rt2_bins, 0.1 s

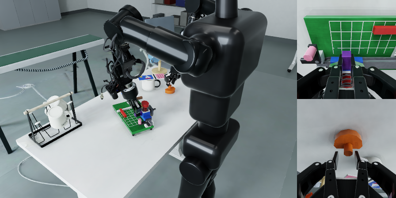R 374 -302 55, 36 -13 -92, 32 95 -1, 40. L 322 97 77, -10 -24 -97, 90 -44 1, 16. Camera -257 801 704, 50 -69 -52, -81 -59 0

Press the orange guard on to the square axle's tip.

0 129 128 126 128 128 128 139 128 128 128 128 128 128 255
